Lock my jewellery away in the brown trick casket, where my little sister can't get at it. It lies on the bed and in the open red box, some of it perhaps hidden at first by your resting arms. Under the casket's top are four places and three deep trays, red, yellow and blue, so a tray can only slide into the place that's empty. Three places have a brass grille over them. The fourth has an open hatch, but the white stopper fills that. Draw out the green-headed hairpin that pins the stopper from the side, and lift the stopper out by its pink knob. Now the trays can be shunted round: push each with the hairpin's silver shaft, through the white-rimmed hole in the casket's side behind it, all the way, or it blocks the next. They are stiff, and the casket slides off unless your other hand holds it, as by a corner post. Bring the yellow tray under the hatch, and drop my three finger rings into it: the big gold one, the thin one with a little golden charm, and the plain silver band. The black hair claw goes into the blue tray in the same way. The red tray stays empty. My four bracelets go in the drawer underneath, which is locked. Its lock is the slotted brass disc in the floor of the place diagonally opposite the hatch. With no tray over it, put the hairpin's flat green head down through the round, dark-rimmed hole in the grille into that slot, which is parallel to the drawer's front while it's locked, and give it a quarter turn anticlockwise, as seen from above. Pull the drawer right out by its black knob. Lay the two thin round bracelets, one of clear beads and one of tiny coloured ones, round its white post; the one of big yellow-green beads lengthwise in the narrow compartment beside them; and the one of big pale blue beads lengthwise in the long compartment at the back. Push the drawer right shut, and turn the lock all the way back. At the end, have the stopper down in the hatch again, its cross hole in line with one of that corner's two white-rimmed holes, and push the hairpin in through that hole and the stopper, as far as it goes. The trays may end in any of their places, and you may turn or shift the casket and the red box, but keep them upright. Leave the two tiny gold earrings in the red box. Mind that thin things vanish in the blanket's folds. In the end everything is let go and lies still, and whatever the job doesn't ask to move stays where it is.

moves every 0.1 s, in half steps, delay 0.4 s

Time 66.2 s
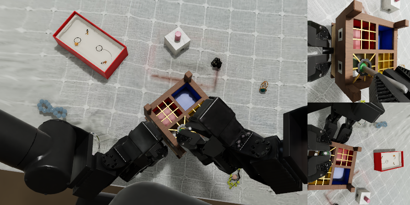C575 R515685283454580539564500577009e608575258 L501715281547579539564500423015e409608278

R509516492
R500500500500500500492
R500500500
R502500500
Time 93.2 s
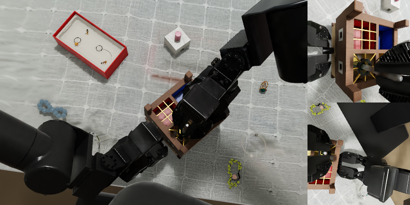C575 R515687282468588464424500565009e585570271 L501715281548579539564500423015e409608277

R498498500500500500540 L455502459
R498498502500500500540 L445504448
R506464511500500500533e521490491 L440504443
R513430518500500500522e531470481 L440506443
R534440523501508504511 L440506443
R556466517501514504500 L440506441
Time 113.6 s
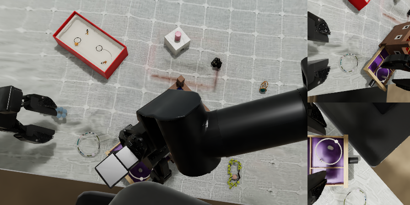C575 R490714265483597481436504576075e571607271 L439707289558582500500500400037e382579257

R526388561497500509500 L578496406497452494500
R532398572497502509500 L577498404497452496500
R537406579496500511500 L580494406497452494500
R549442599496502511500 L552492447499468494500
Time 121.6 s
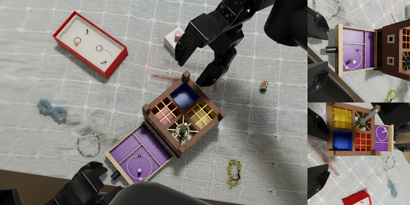C575 R519693317462587468436500576052e581605270 L474716258546580539564500423048e380616205

R493498497 L503496504
R505462507 L491464495
R519426519 L480430487
R528438532504522499500 L456440515500520500500
R529472528504540497500 L439472534498534500500
R517492505500524498500 L451490545503526504500
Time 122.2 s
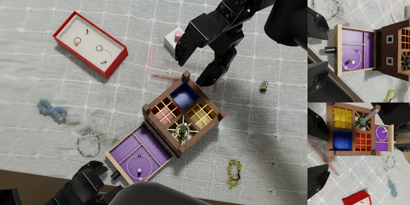C575 R519693317462587467435501576052e582605269 L473714258546580539565500424048e379613208

R510508500502528498500 L453502546501536504500
R515522508503544495500 L436504565498546502500
R529530505501552494500 L410506594503550506500
R519530505501552496500 L414504593503550506500
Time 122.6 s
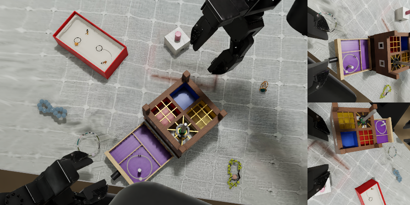C575 R526684323459588476450501586052e591599267 L465704263551579533555500416048e373592230

R521532505499552494500 L414504593503550506500
R521532503499550494500 L418502595505550503500
R519530507499552496500 L420504592505548503500
R521532507497552496500 L421506588503548504500
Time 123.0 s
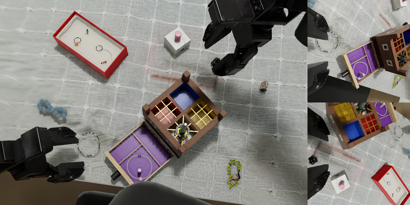C575 R532689326457590492481500598052e599598263 L453705274559580513525498403048e379578252

R521532507497552494500e497514496 L423508586501550504500
R522532509497554494500e494518499 L421510584501550504500
R524530510497552494500 L456510550502528502500
R524532510495552497500 L486512514502508502500
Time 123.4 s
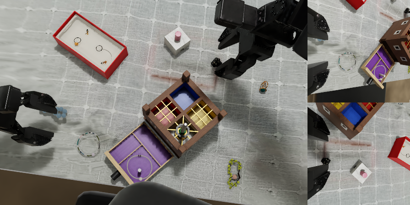C575 R538696329462592508521500598052e603600260 L436705292558581493489500401048e384580259

R511520506498532498500 L499506492
R496506501500508502500
R490498500
R492498499
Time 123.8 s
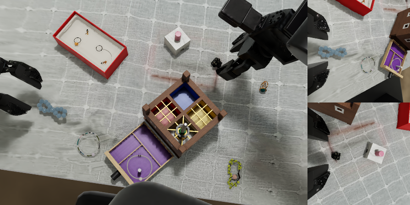C575 R545703331472594520557499582052e602604259 L425706305553582480464500407048e393591270

R491500497
R491500497
R494500499
R494500499
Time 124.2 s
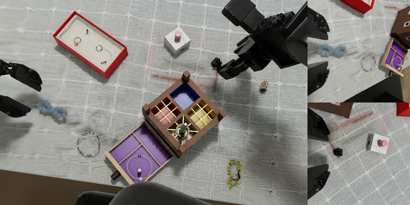C575 R546704332474594522564499577052e601607258 L424706305553582479463500407048e393591270

R496500499
R496500499
R496500499
R496500499
R496500499
R496500499
hold
R489528508 L510524496500502500500
R480554515 L519550495498506500500
R484564511 L526556486498506500500
R491560510 L528550485
R495544509 L518534487
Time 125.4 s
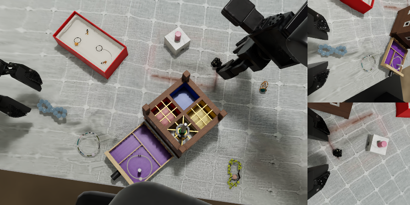C575 R545705332473594522563499577052e600607259 L425707305553582479463500407048e393592270

R497530505 L511524492
R503514504 L504512497
R502506502 L502504498
hold
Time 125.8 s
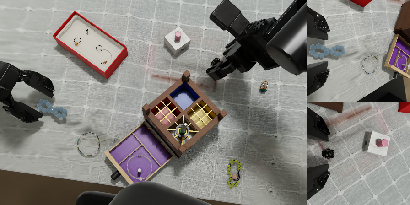C575 R541715335473594522563500578052e593612261 L430716303553582477460500408048e398599273

hold
hold
hold
hold
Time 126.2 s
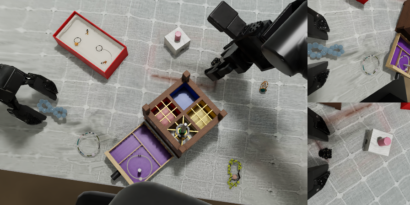C575 R541718335473594522563500577052e591614261 L431719302552582477460500408048e399601273

hold
R500500500498500500494 L498500500500500500494
R500500500498500500494 L498500500500500500494
R502498502500502498488 L500500500500500500488
R502498502502502498488 L500500500500500500488
R500496502502500500488 L500500500500500500488
R498496502500500502488 L500500500500500500488
R500498502500500500488 L500500498500500500488
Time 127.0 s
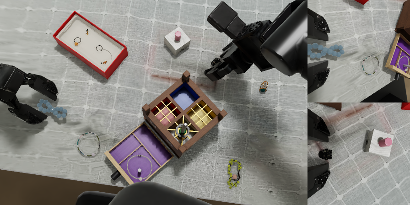C575 R541719335473594521564501577047e591614262 L431718303552582477460500408043e399601273

R500498502500500500488 L500500498500500500488
R500498502500500500488 L498500500500500500488
R502498502500500500488 L498500500500500500494
R502498502500500500488 L500500500500500500494
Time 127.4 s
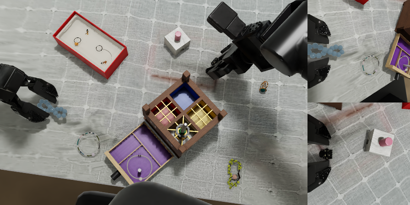C575 R541719335474594521564500577032e591614262 L431718303552582477460500408029e399601273

R502498502500500500494 L500500500498500500494
R502498502500500500494 L500500500498500498504
R502498502502500500494
R502498502502500500504
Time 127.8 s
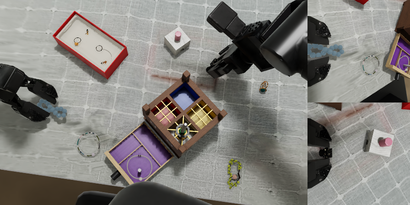C575 R541719335473594521563500577025e591614262 L431718303552582478460500408026e399601273

L502502500
R500500502
hold
hold
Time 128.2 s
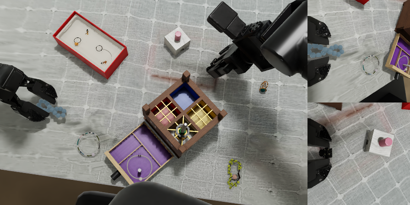C575 R541718335473594522563500577024e591614262 L430718303553582477460500408026e399601273

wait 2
R503466495 L498466500502502500500
R507434493 L494430501504502499500
R494404491500500500500 L541434491517510491500
R477392484 L591458473528520485500
R466388475502498498500 L618470452527528481500
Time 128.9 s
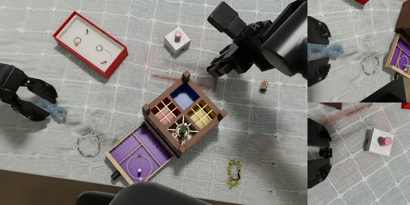C575 R541718334474594521563500577025e592613261 L431718302553582476460500408026e399600273

R467388475 L614472455527526481500
R454398465500496498500 L614476455527524481500
R450410456e496466513 L616476453527524479500
R433450440499496496500e488484514 L616474454527526477500
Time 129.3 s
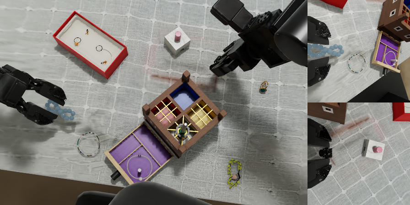C575 R540701330475595520564501577025e597607261 L442708298556581482451514414026e394588272

R434486432499496494500 L616476453524526476500
R431522424495496495500 L616482453521524478500
R438540429495498495500 L612490451519524479500
R462552456e483510507 L589512465512516486500
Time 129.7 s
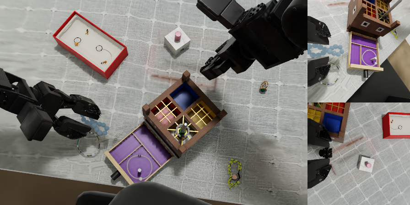C575 R530684321476595519563501577025e598602262 L464704289564576487441537428026e394583272

R487562480e494502501 L567534477503506495500
R506536499 L535526488
R504510497 L513508496
hold
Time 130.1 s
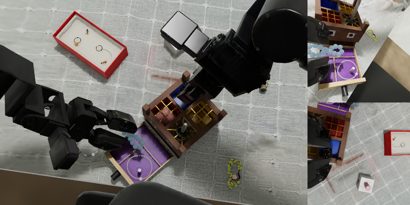C575 R517688307479597516562500578025e593606264 L486702281572568487438556445026e399586276

L501498504
hold
hold
hold
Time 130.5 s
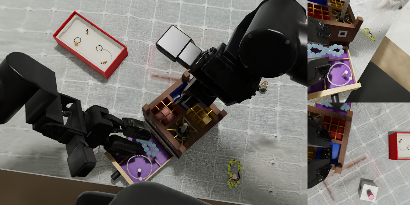C575 R517694306480597516562500578025e592606264 L493706278573567486437557447026e404590280

hold
L512510502
L523520502
L526522498
L522520496
L512512496
L504504497
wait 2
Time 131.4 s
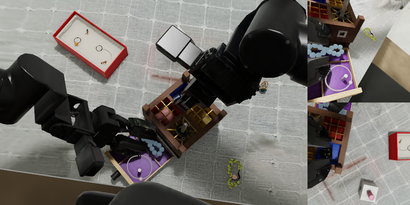C575 R517694306480597516562500578025e592606264 L497709279573567487437557447026e407593281

R500500500500500500514 L500500500500500500514
R500500500500500500513 L500500500500500500509
R500500500500500500510 L500500500500500500507
hold
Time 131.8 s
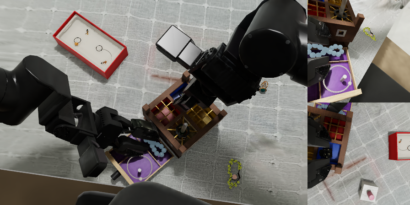C575 R517694306480597516562500578025e592606264 L497710278573567486437557447026e408594282

hold
hold
hold
hold
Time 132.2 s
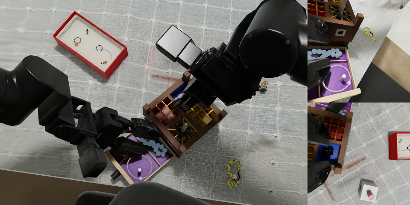C575 R517694306480597516562500578036e592606264 L497710278573567486437557447033e408594282

hold
R505466495500496500500 L475478506500498500500
R513430490500492502500 L449454510500494502500
R532438483505470503500 L434448507493476509500
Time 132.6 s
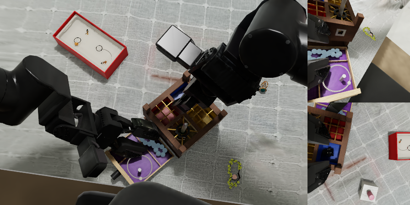C575 R517694306480597516562500578036e593606264 L497710278573567486437557447033e407593281

R545466468505452505500e566446473 L439452498486460516500
R550486449501446506500e575442461 L446460493483454517500
R552492449503444506500 L452462494485452517500
R553498443501444506500 L448472492483452517500
R551498441499444506500 L450476490480452515500
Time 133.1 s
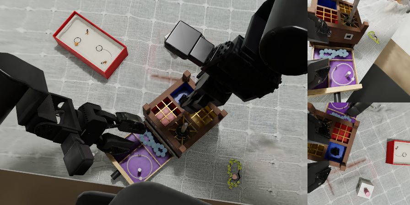C575 R521685303476596513550501587036e599600262 L488703280571570494442553438034e398586275

R549500443499444504500 L444488493480452513500
R550502445499444504500 L444494491479452509500
R548504446497444505500 L444508493477452508500
R546506448497446505500 L448516494477452506500
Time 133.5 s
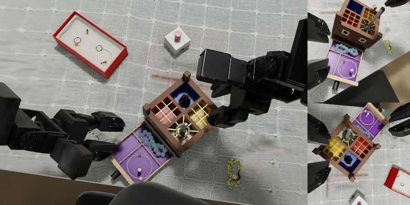C575 R531682294467594504512500599036e613590252 L476697280560580508462537415034e385579261

R541510455497448507500 L450530494476452504500
R540514457495448507500 L456538493476450504500
R535526464495448505500 L454546493474450504500
R529538467494448503500 L456546493474452502500
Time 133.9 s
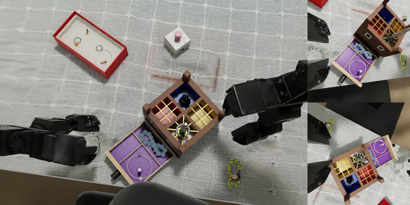C575 R540681284464593489470500595036e621585242 L464698279549586514492521402034e378580249

R521552468492446503500 L471530495484472501500
R516560471492446503500 L493510495496492499500
R512566476492446501500 L506500497
R512566476492446501500e440534565 L504500497
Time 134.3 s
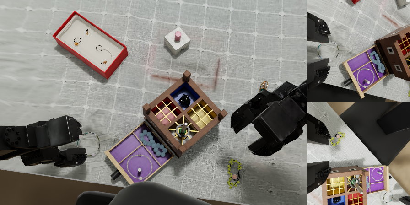C575 R547684276468591474436499576036e622586241 L454705279541590515527504404034e376584245

R512568476492448501500 L504500497
R513568478492448501500
R508542485494470501500
R503518495498492500500
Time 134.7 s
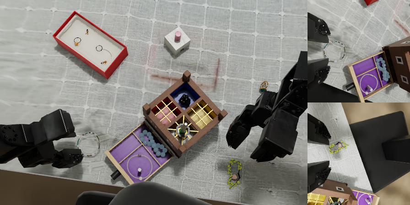C575 R549695270479589459410500544036e614592251 L451708278540591515535500406034e376585245

R504506499
R501504496
R501502496
R502502498
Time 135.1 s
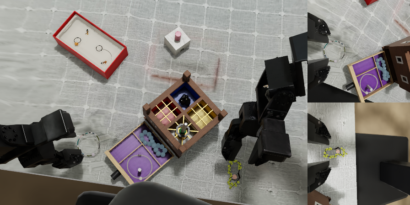C575 R550704267491587451402500518036e603598260 L452708278540591515535500406034e376585245

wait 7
R496528487500496500516 L511526502500500500540
R490552473500490500516 L521552505500500502540
R490556465498492498513 L522560500498502502534
R495550468498498498505 L522556496496502501517
R499538480 L514542502498500500506
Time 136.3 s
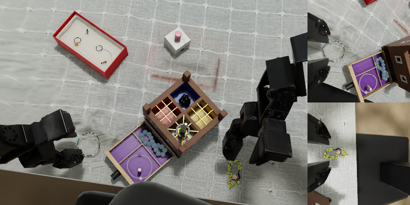C575 R551706267491587451401499517037e603599260 L452709279540590515535500406038e377586247

R497526484 L511528502
R499512494 L504514499
L500504502
hold
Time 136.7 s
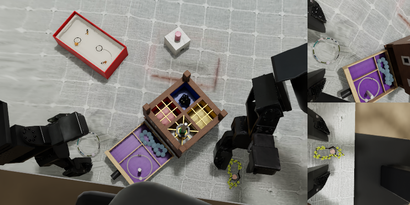C575 R549716261494587450401500513051e600604260 L457719280540591515534500406076e385588261

hold
hold
R500500502500500500494 L500500502500500500494
R500502500500500500494 L502502502500500500494
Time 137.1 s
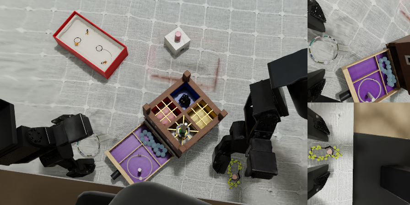C575 R549718259494587450401500513051e600606260 L458722279540591514534500406077e387590263

R500502498500500500488 L502502502500500500494
R498500498500500500488 L500502500500500500488
R498500498500500500488 L498500500500498500488
R500500498500500500488 L500500500500500500488
R500500498500500500488 L500500500500500500488
R500500498500500502488 L500500500500500500488
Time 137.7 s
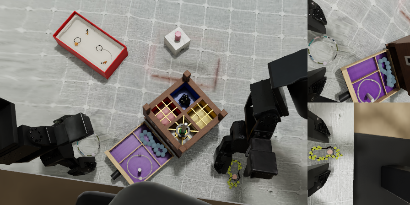C575 R549718260494587450401500513043e599606260 L458722280540591514534500406071e387591264

R500500500500498502488 L500500500500500500488
R500498500500498500488 L500500500500500500494
R498500500500500500494 L498500500500500500494
R500500500500500500494 L498500500500500500494
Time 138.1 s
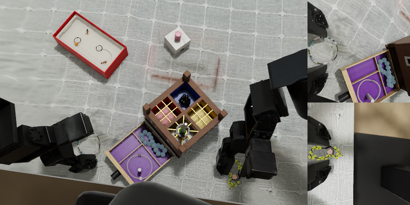C575 R549719260494587451401500513029e600606260 L458722280540591514535500406061e387591264

R500500500500500500494 L500502500500500500504
R498502498500500500504
R497504496
R499504496 L498500498
